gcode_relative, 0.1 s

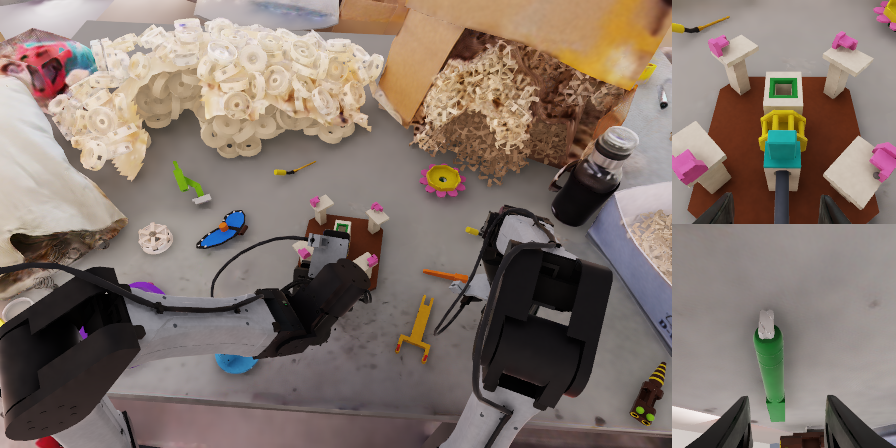R 296 -388 43, -24 -43 -87, 85 -53 3, 38. L 349 -39 108, 86 -4 -51, -5 -100 -1, 42. Camera -48 -95 761, 60 7 -80, 12 -99 0

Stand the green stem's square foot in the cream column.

T1 G91 G1 X-1.0 Y-1.2 Z-2.7 A0.0 B0.0 C0.0 S37.5
T2 G91 G1 X0.0 Y0.0 Z0.0 A0.0 B0.0 C0.0 S42.2
